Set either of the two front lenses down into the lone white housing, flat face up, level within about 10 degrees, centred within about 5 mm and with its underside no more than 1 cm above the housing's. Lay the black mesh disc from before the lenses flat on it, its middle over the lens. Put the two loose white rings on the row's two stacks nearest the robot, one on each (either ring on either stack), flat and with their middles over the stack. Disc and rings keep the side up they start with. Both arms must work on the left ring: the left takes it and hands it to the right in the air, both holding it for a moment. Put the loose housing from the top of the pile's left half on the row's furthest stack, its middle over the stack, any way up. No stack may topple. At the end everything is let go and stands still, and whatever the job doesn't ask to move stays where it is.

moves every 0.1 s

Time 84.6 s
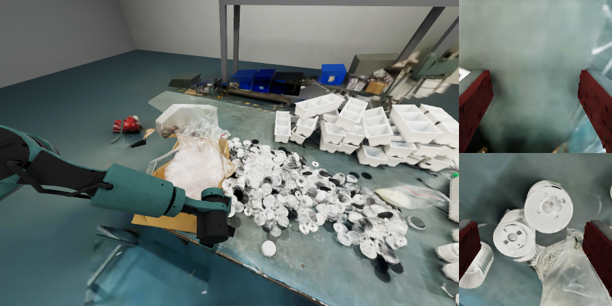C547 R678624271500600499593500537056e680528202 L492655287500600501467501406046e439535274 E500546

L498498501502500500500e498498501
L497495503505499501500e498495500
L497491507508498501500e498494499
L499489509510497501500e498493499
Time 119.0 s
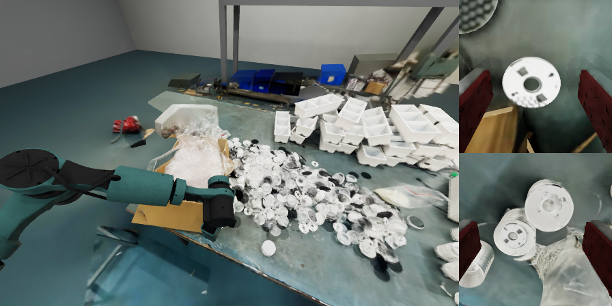C547 R678624271500600500593500537056e680528202 L493654295496600501459499409046e431552279 E500546

L500504499
L499503499
L500503500
L500504500
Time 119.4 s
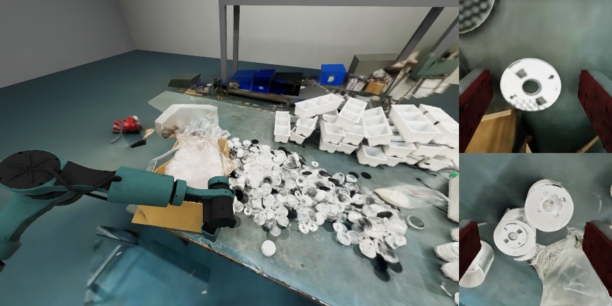C547 R678624271500600500593500537056e680528202 L493655295496600501459499409046e431553279 E500546

L500504499
L500503500
L500503500
L500504500
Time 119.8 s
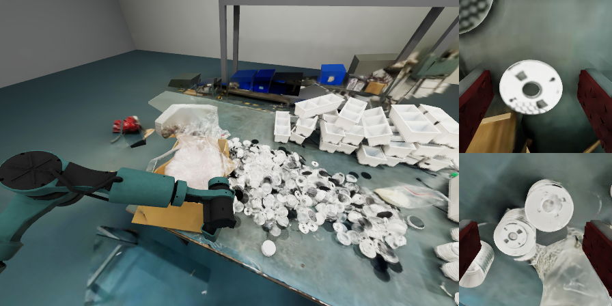C547 R678624271500600500593500537056e680528202 L493656295496600501459499409045e431553278 E500546

L500504500
L499503499
L499502499
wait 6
L500502499
hold
L500502500
L499502500
L499502499
L500502499
L500502500500500500495
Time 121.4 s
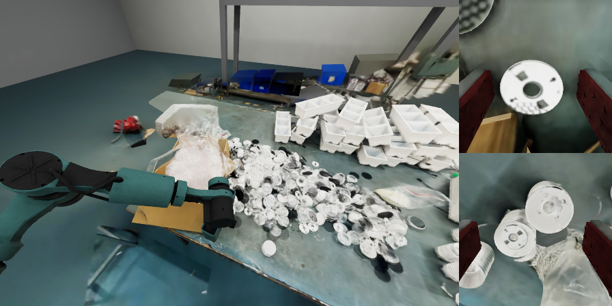C547 R678624271500600500593500537056e680528202 L493656295497600501458500409044e431553278 E500546

L499502500500500500495
L499501500500500500491
L500500499500500500491
L500502500500500500491
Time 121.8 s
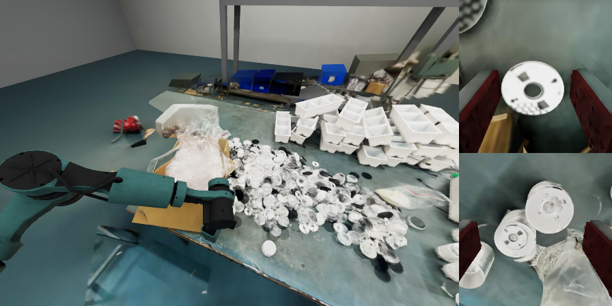C547 R678624271500600500593500537056e680528202 L493656294496600501458500409036e431553278 E500546

L500501500500500500491
L500501500500500500492
L500502500500500500494
L500502500500500500495
L500501500500500500495
L500501500500500500506
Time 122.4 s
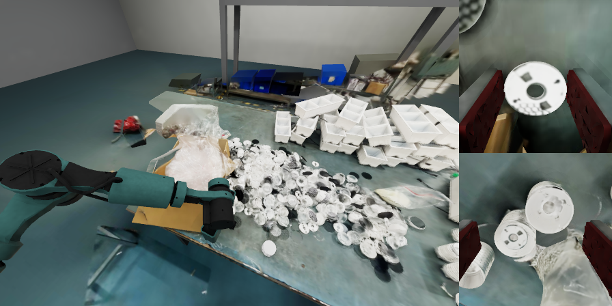C547 R678624271500600500593500537056e680528202 L493656294496600501458500409033e431553278 E500546

hold
hold
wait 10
L506480497e501490500
L516441488e503468497
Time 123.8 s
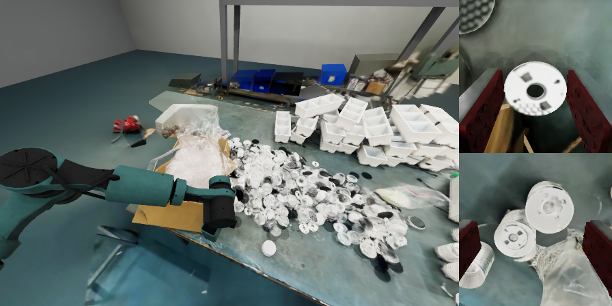C547 R678624271500600500593500537056e680528202 L495649293496600501458500409033e431550278 E500546

L516434484e503463495
L509467492e501481497
L501495499
L499501500
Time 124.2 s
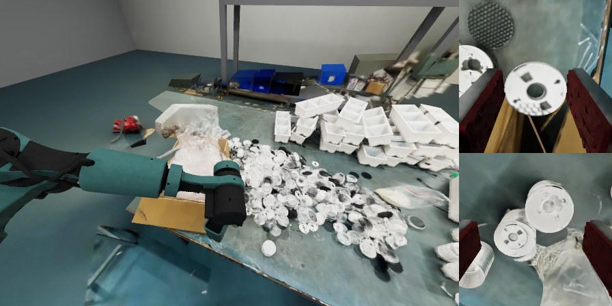C547 R678624271500600500593500537056e680528202 L498636290497600502458500409033e432542277 E500546

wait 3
L504501498499498499500e501502500
L517503493496492495500e503505500
L532504487492484490500e506509499
L546504482488476486500e508513499
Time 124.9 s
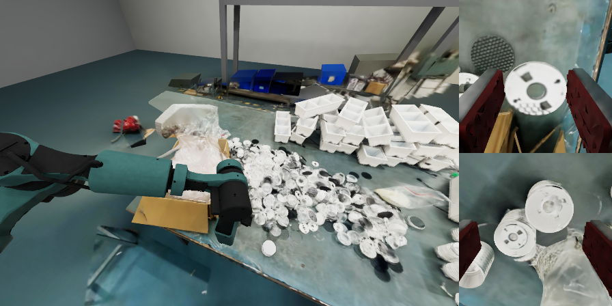C547 R678624271500600500593500537056e680528202 L508637286507600494476496403033e434544277 E500546

L558501480485470484500e510517498
L566495480481466482500e512519497
L571489483477463481500e512520496
L572483489475461482500e513522494
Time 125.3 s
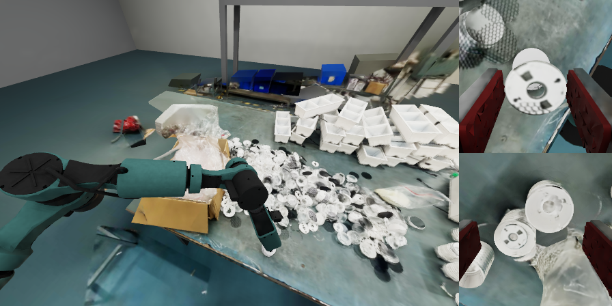C547 R678624271500600500593500537056e680528202 L537633280542588479525467409033e439552275 E500546

L570478496473461483500e514521493
L564475503471463484500e514520492
L555474510471466485500e512519492
L544477513474470488500e510516493
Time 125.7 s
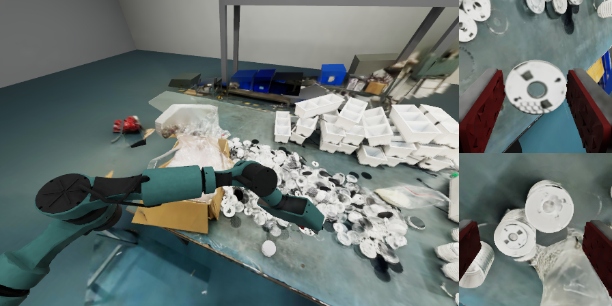C547 R678624271500600500593500537056e680528202 L564622283573565479552427455033e444560272 E500546

L534481515477475490500e509513494
L524486513483482492500e506510495
L512492508490490496500e503506497
L504498502496497499500e501503499
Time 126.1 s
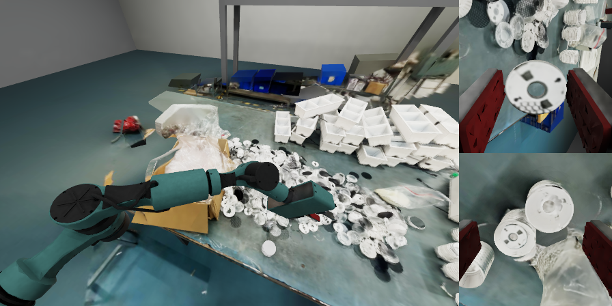C547 R678624271500600500593500537056e680528202 L572617288583553484551415484033e447564270 E500546

hold
hold
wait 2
R490499510502496500500e499498506
R459493534506485501500e498494522
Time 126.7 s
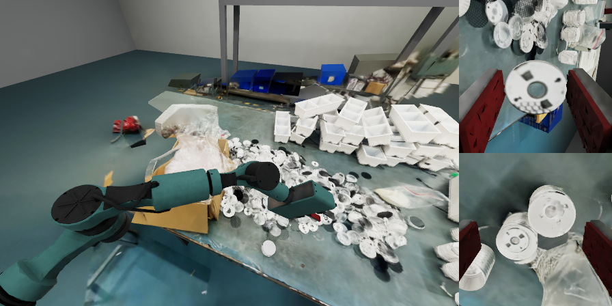C547 R674623274500600502591500542056e679527205 L573617287583553484551415485033e447564270 E500546

R416486556511472503500e494490541
R375481559514462506500e489488554
R346479541514457510500e483488561
R338478513513457513500e478491561
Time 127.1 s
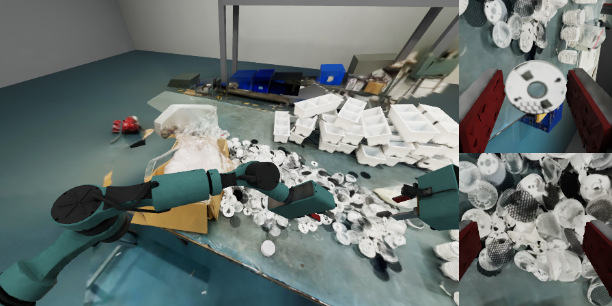C546 R615604302482597518554495584056e672512234 L570606295583553485551415485033e444553277 E500546

R351478485510461515500e477494554
R382480468506468513500e479497542
R430487473503480508500e485498527
R475495488501493503500e494500510
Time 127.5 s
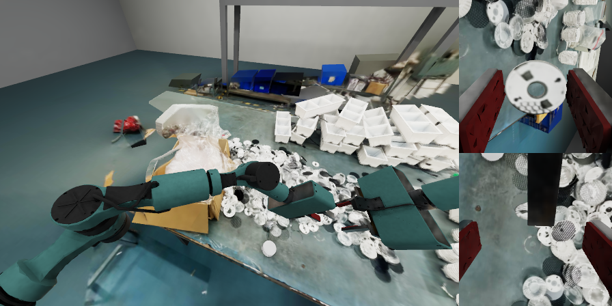C547 R576608284460591514519493598056e667521242 L572617288583553484551415485033e447564270 E500546

R497500498
hold
hold
hold
R496510503e496503509
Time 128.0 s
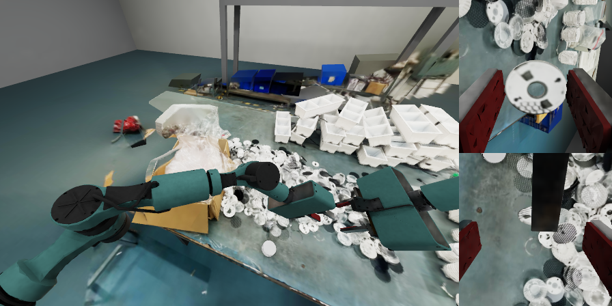C547 R575608284460590514518492598056e666521243 L573617287583553484551415485033e447564270 E500546

R488529508e487507525
R486532508e485508527
R493516502e492505514
R499504499
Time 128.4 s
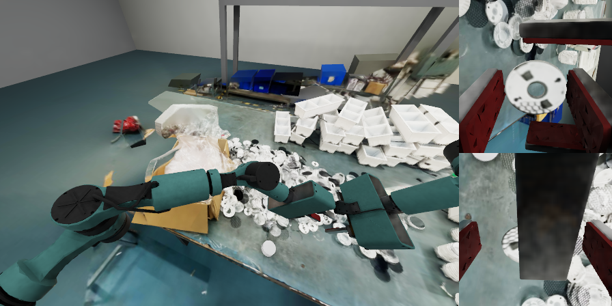C547 R571617286460591514518493598056e662523250 L572617288583553484551415485033e447564270 E500546

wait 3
R499500501
R498500501
R498500501
R498501502
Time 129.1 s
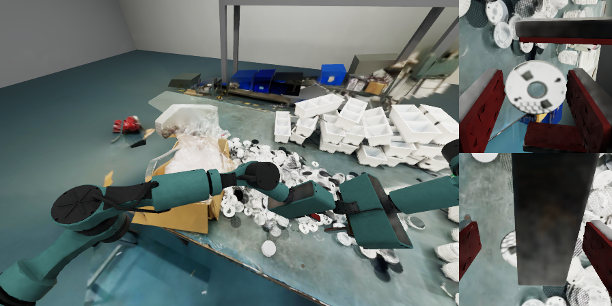C547 R571617287460591514518493598056e662523251 L572617288583553484551415485033e447564270 E500546

hold
hold
hold
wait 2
R500500499499500500470
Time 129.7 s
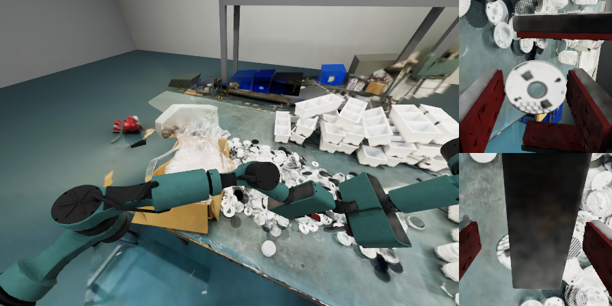C547 R570617287460591514518493598049e661523251 L572617288583553484551415485033e447564270 E500546

R500500500499500500470
R500501500500500500485
R500501500500500500494
R500500500500500500494
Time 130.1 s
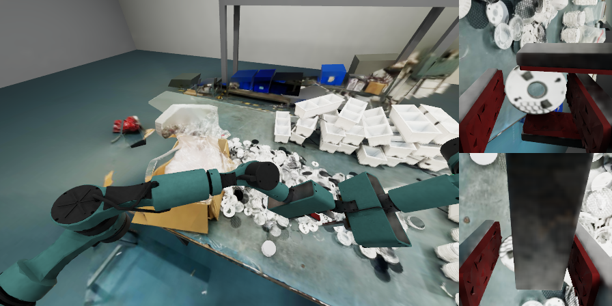C547 R570617287460591514518493598032e661523251 L572617288583553485551415485033e447564270 E500546

R500500500500500500494
R500501500500500500504
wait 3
L500500500500500500514
L500500500500500500511
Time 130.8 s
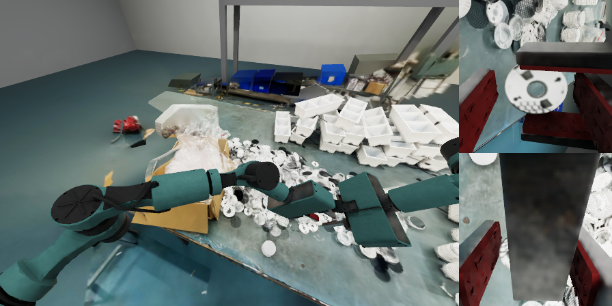C547 R570617287460591514518493598032e661523251 L572617288583553484551415485043e447564270 E500546

hold
hold
hold
hold
L496498501e495498504
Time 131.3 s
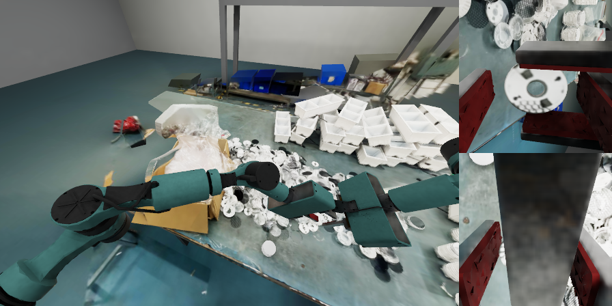C547 R570617287460591514518493598032e661523251 L572617287583553484551415485044e446563271 E500546

L487494503e484492511
L476489505e472485517
L468485507e463480520
L467483501e462478518
